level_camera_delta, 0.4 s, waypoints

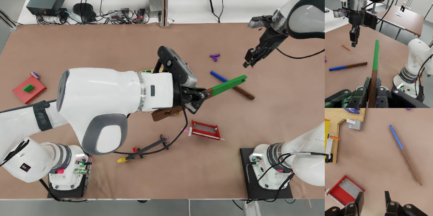R 385 609 437, -16 97 -15, 89 21 39, 36. L 113 424 202, 81 53 25, 44 -27 -86, 10. Camera 934, -1 94 35, 100 1 0

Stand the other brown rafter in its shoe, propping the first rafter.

R549657537531464500501 L500500500500500500490
